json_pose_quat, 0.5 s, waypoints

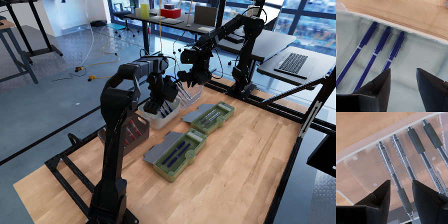R 189 -220 109, 26 4 -96, 42 90 15, 21. L 193 22 117, 9 -26 -96, -27 92 -28, 24. Camera -258 517 629, 49 -59 -64, -77 -63 0
{"right": {"position": [0.189, -0.220, 0.109], "rotation": [0.125, 0.222, 0.966, 0.047], "gripper": 0.021}, "left": {"position": [0.193, 0.022, 0.117], "rotation": [0.027, -0.140, 0.980, -0.138], "gripper": 0.024}}

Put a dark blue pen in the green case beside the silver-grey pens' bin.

{"right": {"position": [0.211, -0.229, 0.094], "rotation": [0.172, 0.036, 0.984, -0.006]}, "left": {"position": [0.224, 0.001, 0.095], "rotation": [0.080, 0.112, 0.982, -0.127], "gripper": 0.025}}
